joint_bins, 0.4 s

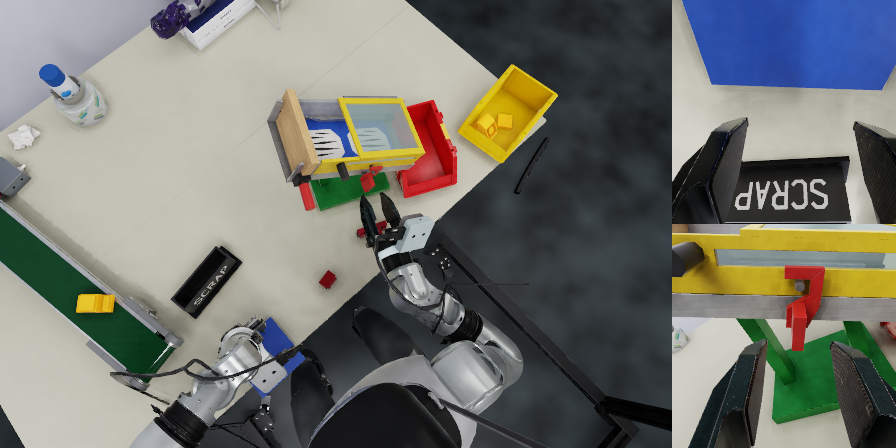R joints 13 -27 0 -47 51 4 -44, 280 -224 140, 95 -32 -1, -29 -84 -45, 37. L joints -78 64 -83 -32 34 -8 -71, 241 100 39, 27 3 -96, -9 100 0, 60. Camera 136 -33 823, 21 -16 -96, -60 -80 0

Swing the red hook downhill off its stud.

108 127 124 150 133 128 134 67 131 120 123 142 135 126 137 187
